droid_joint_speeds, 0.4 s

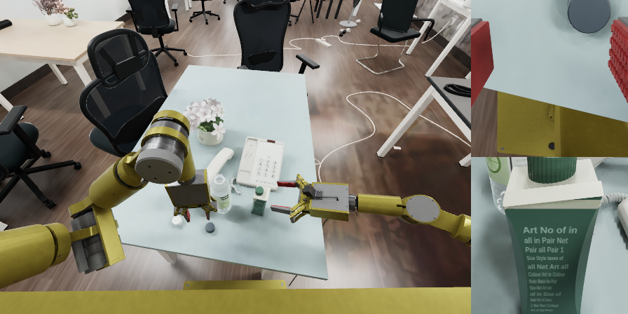R joints -89 40 -138 117 -89 20 -63, 380 -124 127, 31 88 -36, 94 -34 0, 82. L joints -125 -107 156 -107 -36 132 -96, 323 109 108, 0 0 -100, 11 -99 0, 50. Torso joints 187. Base. Head 0 50. Camera 63 2 685, 65 -1 -76, -1 -100 0

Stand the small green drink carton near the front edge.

[-0.10, -0.10, 0.12, 0.08, 0.10, 0.02, -0.07, 0.00, -0.12, 0.08, -0.02, -0.06, -0.18, -0.01, -0.09, 0.38, 0.000, 0.000, 0.000, 0.000, 0.00, 0.00]
